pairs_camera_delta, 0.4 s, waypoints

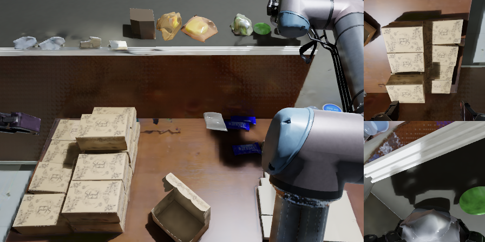R 368 -347 953, 29 9 95, -90 -31 30, 74. L -348 19 581, 4 22 98, -100 -1 4, 87. Camera 862, -1 -68 -74

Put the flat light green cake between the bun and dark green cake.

R: position x=-58 y=+54 z=-120 rotation rx=-0.1 ry=-4.6 rz=-5.0 grip=+1 | L: grip=+1
